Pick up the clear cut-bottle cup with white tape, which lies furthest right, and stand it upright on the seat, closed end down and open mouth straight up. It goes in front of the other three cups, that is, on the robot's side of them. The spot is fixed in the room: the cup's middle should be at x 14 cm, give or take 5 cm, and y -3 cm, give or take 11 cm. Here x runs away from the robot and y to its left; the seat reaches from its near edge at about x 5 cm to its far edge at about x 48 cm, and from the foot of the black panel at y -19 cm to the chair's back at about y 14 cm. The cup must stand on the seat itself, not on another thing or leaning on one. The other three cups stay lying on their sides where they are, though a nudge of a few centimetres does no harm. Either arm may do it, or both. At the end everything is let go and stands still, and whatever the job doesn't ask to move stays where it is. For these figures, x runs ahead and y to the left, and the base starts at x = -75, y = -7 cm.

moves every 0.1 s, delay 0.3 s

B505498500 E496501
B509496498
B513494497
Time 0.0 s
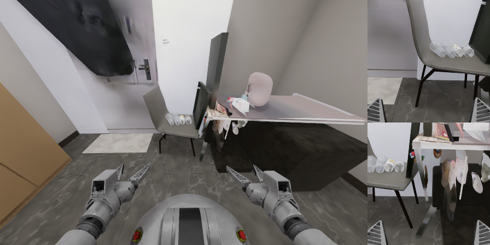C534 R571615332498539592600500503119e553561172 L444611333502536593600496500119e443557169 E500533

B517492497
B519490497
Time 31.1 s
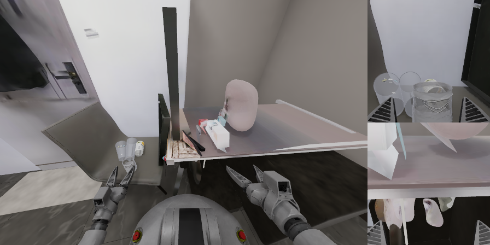C533 R571615332498539592600500503119e554561172 L413641348494503600600498506090e388573243 E500533

L500500496e498494496
Le500499494
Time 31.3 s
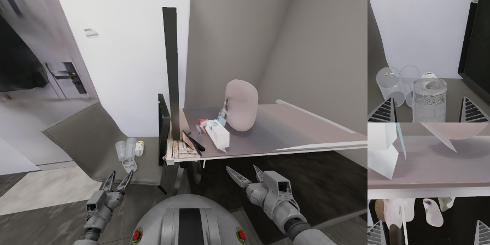C533 R571615332498539592600500503119e554561172 L414639341495511599600498505090e385565241 E500533

L500505497
L500503499
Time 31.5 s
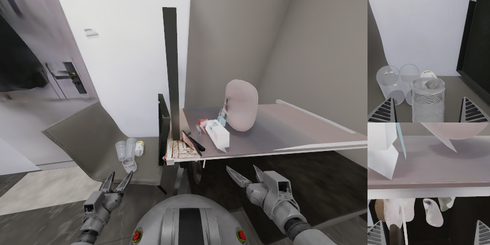C533 R571615332498539592600500503119e554561172 L414638340495512599600499505090e384562242 E500533

hold
hold
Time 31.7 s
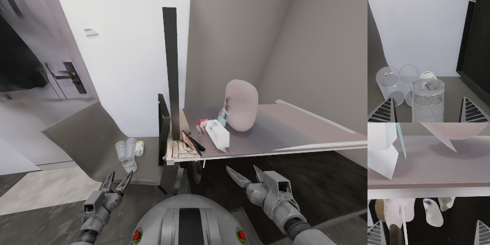C533 R571615332498539592600500503119e554561172 L415638340495512599600499505090e384562241 E500533

hold
hold
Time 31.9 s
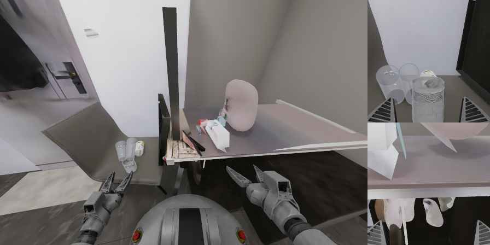C533 R571615332498539592600500503119e554561172 L415639340495513599600499505090e384562241 E500533

hold
hold
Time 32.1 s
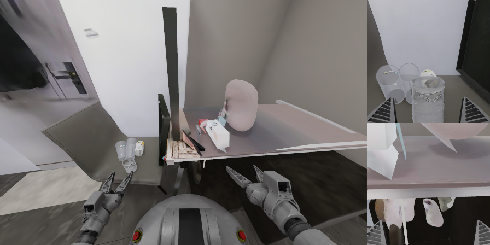C533 R571615332498539592600500503119e554561172 L415639340495513599600499505090e384562241 E500533

hold
hold
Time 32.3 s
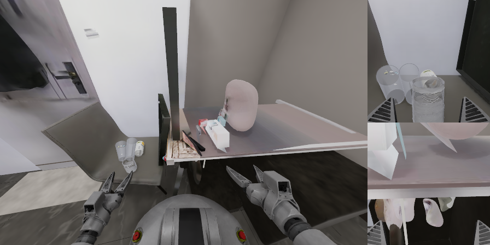C533 R571615332498539592600500503119e554561172 L415639340495513599600499505090e384562241 E500533

hold
hold
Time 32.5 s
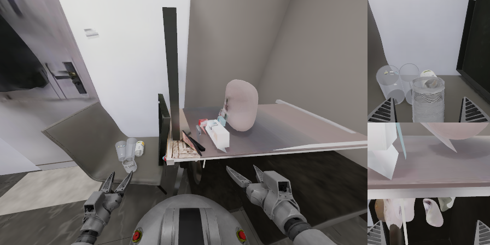C533 R571615332498539592600500503119e554561172 L415639340495513599600499505090e384562241 E500533

hold
hold
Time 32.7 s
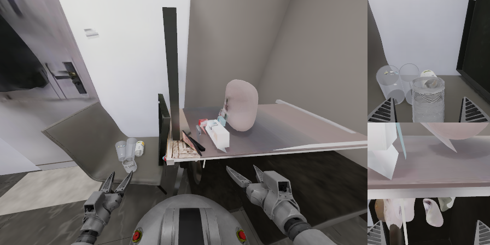C533 R571615332498539592600500503119e554561172 L415639340495513599600499505090e384562241 E500533

hold
hold
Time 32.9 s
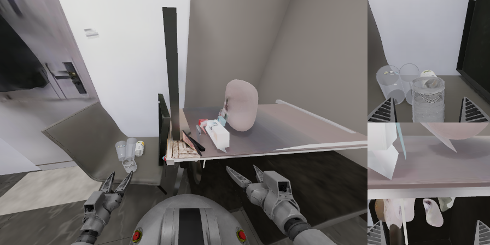C533 R571615332498539592600500503119e554561172 L415639340495513599600499505090e384562241 E500533

done
